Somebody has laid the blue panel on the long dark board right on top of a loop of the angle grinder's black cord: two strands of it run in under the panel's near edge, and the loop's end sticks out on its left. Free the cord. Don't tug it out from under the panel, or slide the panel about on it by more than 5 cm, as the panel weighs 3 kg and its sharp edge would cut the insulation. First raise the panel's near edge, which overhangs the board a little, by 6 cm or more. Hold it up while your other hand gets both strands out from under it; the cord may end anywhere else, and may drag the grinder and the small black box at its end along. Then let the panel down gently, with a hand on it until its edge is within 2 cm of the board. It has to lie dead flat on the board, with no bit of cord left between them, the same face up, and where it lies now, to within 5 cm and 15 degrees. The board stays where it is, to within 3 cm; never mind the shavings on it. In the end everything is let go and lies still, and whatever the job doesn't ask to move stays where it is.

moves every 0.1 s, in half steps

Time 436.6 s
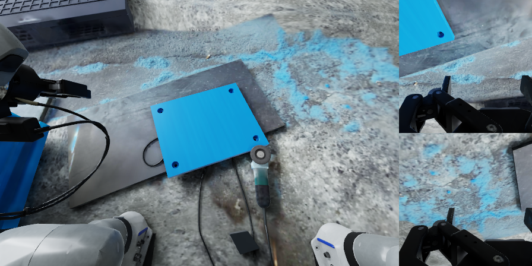C567 R638582302501587549400498505087e614543152 L417586314502588548400500504087e423542163

R480504504502496496500 L502510500498500500500
R463510511503490492500 L506518497496498500500
R441516513506486485495 L508530497494498499493
R435520514506486485495 L510532499492498501493
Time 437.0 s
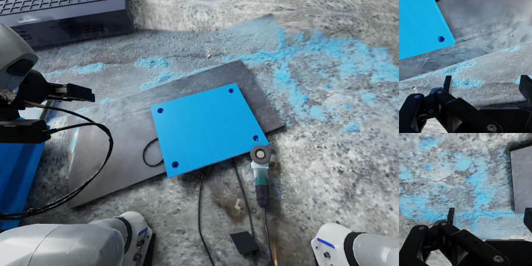C567 R631584303503586551400504499087e615543152 L418589313502589546400500504086e423542163

R431520512506486483500 L510534499492498499500
R455514510505490489500 L508522501
R457514507505490489500 L508522501496500500500
R446516507506486487500 L508528499494500501500
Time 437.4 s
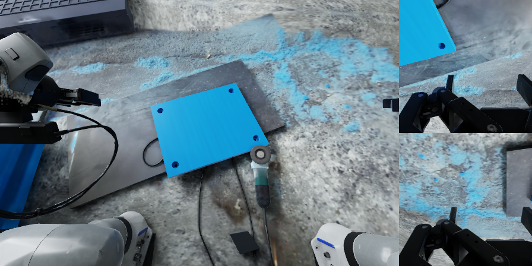C567 R618588306506583555402515488082e617545150 L419595313501591541400500503080e423540165

R426522507508484483500 L510536497492498499500
R456516503505492489500 L508522501
R460516503505492489494 L508522499496498500491
R448518502505486487494 L510530497494498501491
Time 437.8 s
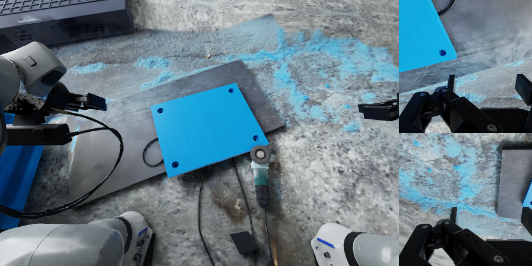C567 R607591306509581559405525480079e618545150 L421601312501593538400500501075e423538167

R426528503506484483495 L510538497492498499494
R454518504505490489500 L506522501
R458516503505490489500 L508522499494500501496
R448522500505486487500 L510528497494498501500
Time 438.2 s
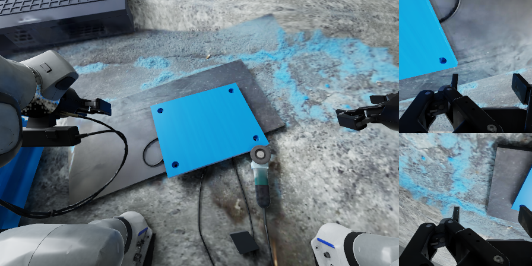C567 R598594306510578562410533473076e619544151 L422605312501594534400501501070e423536169

R427530497506484485500 L510536497492498499500
R456520499505492489500 L506522501
R460518499505492489493 L506522499494500499495
R447524496506486485493 L508528497494498501495
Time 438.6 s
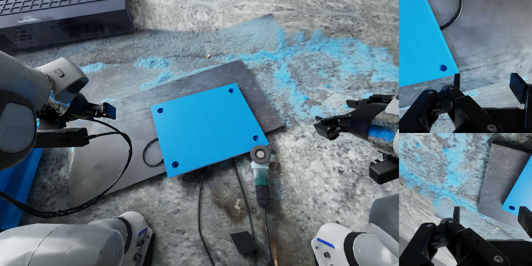C567 R585600305512574566417544465072e619542153 L423612311501596529400501499064e424533173

R429534495506484485494 L510538497492498501500
R457522497505490491500 L508524499
R459520497505490489500 L508522499496498498500
R449524494504486485500 L508526497494498499500
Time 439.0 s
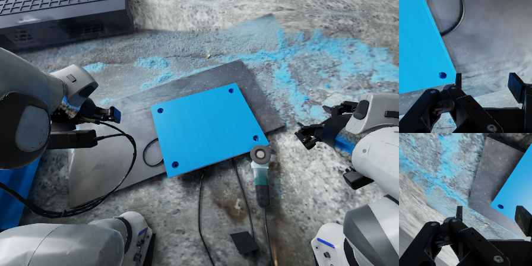C567 R575605304512571570426553459069e617540155 L424617310500597526400501498062e424531176

R432536490506484483500 L509538495492498499500
R457522497505490491500 L508524501
R459522495505492491494 L508522499496500498491
R448530490504486485494 L507526495492498499491
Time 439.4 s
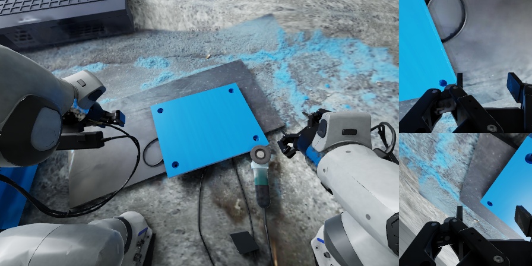C567 R564610302511567573435561454066e612538157 L425623310501598521400501497056e424528180

R434540486506484483495 L507538495490498499494
R461524497505492491500 L506524501
R461524497505490491500 L508522499496500500496
R450532488504486485500 L507526493494498501500
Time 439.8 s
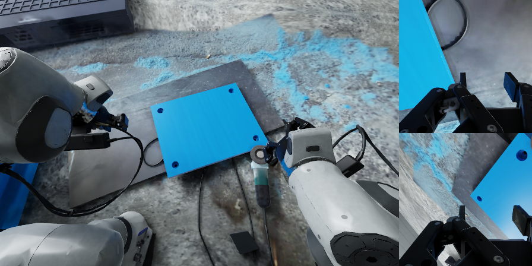C567 R556615300511564576444567451063e607538158 L426627309500598518400501496052e424525184

R438544483506484483500 L509536493492498499500
R461526495505492489500 L506524501
R461528495505490491493 L506524499496498498495
R452536488505486487493e465502510 L505528495494498501495
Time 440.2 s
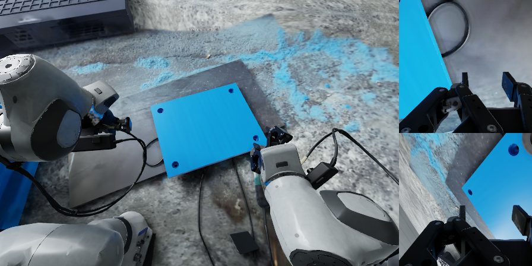C567 R545623297509560579457574449059e599539159 L427634308500599513400501494045e424522189

R442548483506484485494e455510508 L507536493492498501500
R463530492503490490500 L506524499
R465532492503490490500 L506522497496500498500
R458542485505486487500 L505528495494498499500
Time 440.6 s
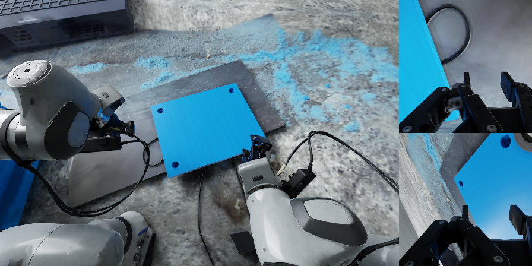C567 R536631294507557582470579447056e592542159 L428639307500600509400501493043e424520195

R447554480506484485500 L507538493492498499500
R467532494505490491500 L506526499
R469534492505490491500 L506522497496498498500
R464546486504486485500 L505526495494498499500
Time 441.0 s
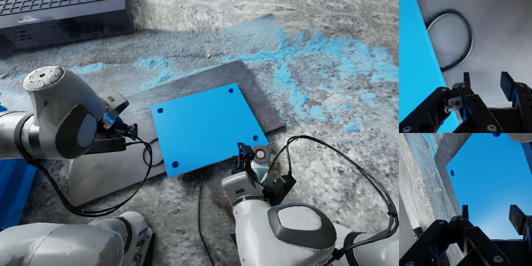C567 R529639291504554584482583448056e585547158 L429645306500600505400501492043e425518201

R454560483508484483500 L507536493490498499500
R469538494505490491500 L506524499
R475540493505490491500 L506520499496500500500
R474552489505486487500 L503526494494498501500
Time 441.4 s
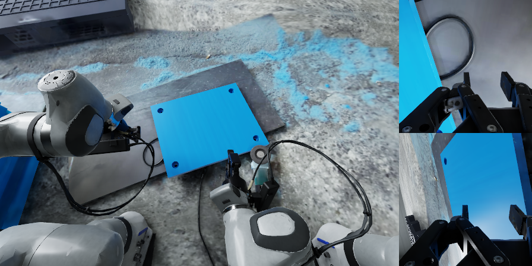C567 R522649288501551586495586450056e578555156 L429650305500600500400500491043e425516208

R468562488506484485500 L505536493492498499500
R477544497505488489500 L506526499
R485534496501492494500 L504516500498500498500
R489532495501492494500 L502514496496500500500
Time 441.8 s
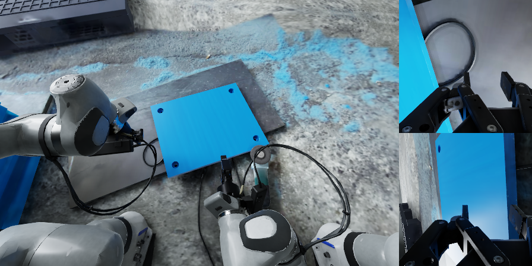C567 R518658287498548588506588452056e573564154 L430655304501600496400500490043e425515214

R492534497503492494500 L502518496
R494526499503494496500 L504516500
R494520497502496496500 L504510500498498500500
R494514499 L502506498
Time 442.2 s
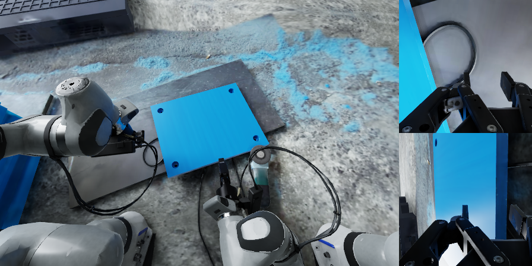C567 R517663286496547588511588454056e572569153 L430657303500600495401500490043e426515217

R496512500502498498500 L502506498
R498514502502496498500 L502508500
R498516498502496498500 L502510498498500498500
R498516500502496498500 L504510498
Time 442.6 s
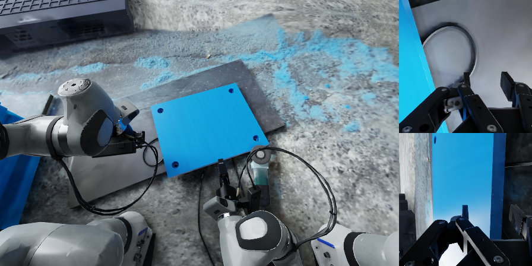C567 R517665286495546589514588455056e571572152 L430659303501600494401500489043e426515219

R498512498 L502506500
R496506500
hold
hold
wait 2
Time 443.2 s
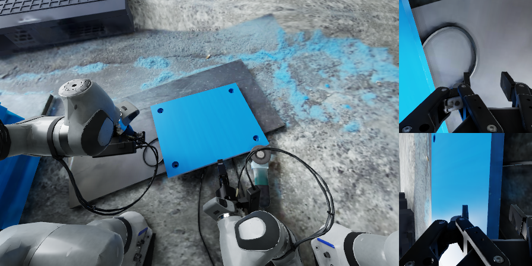C567 R517666286495546589515588455056e570574152 L430659303501600493401500489043e426515220

hold
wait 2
R500508514
R499514528
R497520543
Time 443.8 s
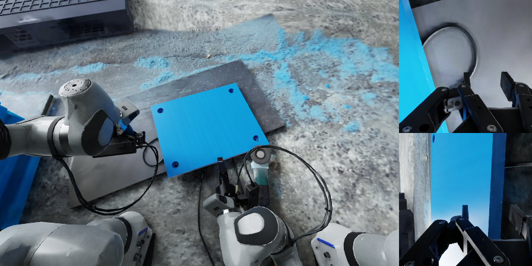C567 R517668290495546589515588455056e567576154 L430659303501600493401501489043e426515220

R495522545
R496518535
R497514527
R498508516
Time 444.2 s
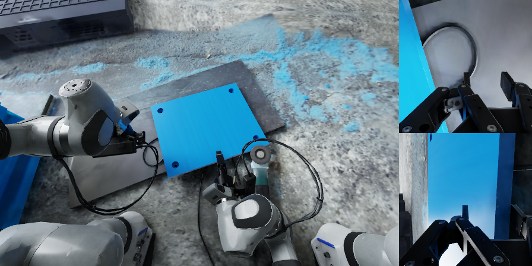C567 R517672297495546589515588455056e561582158 L430659303501600493401501489043e426515220

R497506512
R499504506500500500492
R498500502500500500492
R500498498500500500493
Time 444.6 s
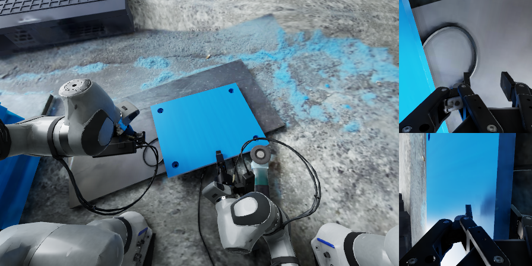C567 R516673298495546589515588455048e560583159 L430659303501600493401501489043e426515220

R498494502
R498494502
R498494502
R500494502
R500496502
R500496502
R500496502
R498496502500500500460
R498496502500500500460
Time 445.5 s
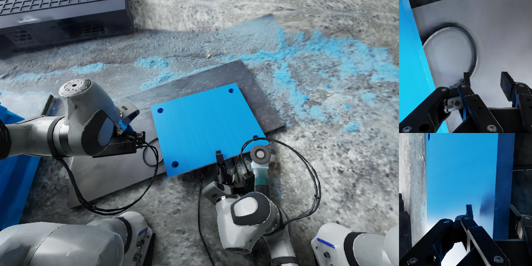C567 R516673297495546588515588455042e560583159 L430659303501600493401501489043e426515220

R499496508502500500460
R498494514502500500463
R496494519502500500463
R495494523500500500463
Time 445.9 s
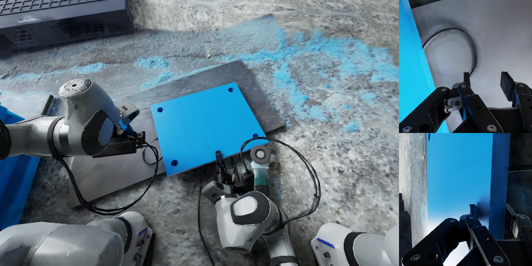C567 R516672298495546589515588455037e560583159 L430659303501600493401501489043e426515220

R495492523 L502506498
R494490521 L502512498
R497482512 L503528494500500500495
R499474508 L503536492500500500495
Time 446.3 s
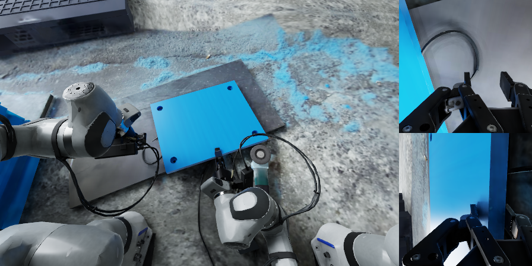C567 R515671301495546588515588455036e558583161 L431662302501600493401501490042e426515223

R499456508 L505540489
R497440510 L505538491
R496428515 L505534491
R496434515502500500466 L503530492
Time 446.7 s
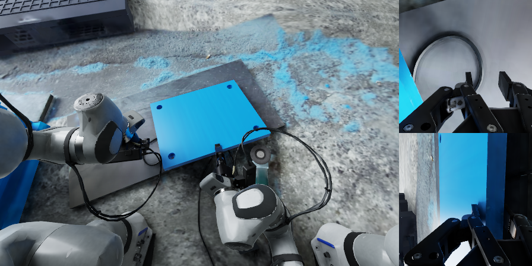C567 R515660302495547588515588454032e560574162 L432670300501600493401500490038e427515232

R497456510502500500467 L501518494
R497466508502500500468 L502512496
R497468508502500500469 L502508498
R497464510 L502510498
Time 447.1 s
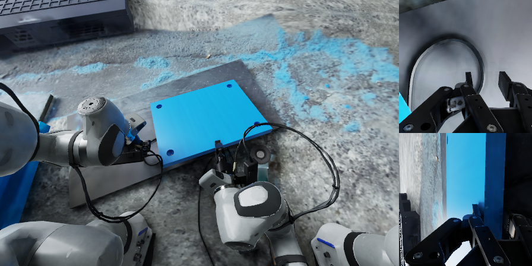C567 R514654304495547588515588454030e561570163 L432673300501600493401501490038e427515236

R497468508 L502508498
R497476506 L502506498
R497482504 L502502498
R497482506 L502504498
